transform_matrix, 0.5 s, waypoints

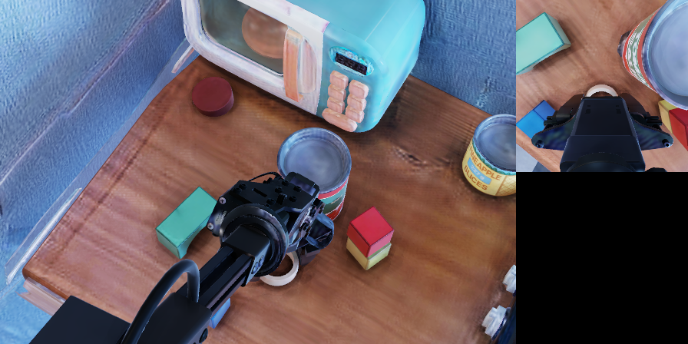R 346 56 21, 7 8 -99, 78 -62 1, 40. Camera 94 -88 781, 37 24 -89, 55 -84 0
matrix: 0.619 0.782 0.070 0.346 0.778 -0.623 0.078 0.056 0.105 0.007 -0.994 0.021; gripper: 0.040

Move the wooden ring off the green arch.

matrix: 0.620 0.781 0.070 0.347 0.777 -0.624 0.079 0.053 0.106 0.005 -0.994 0.021; gripper: 0.052
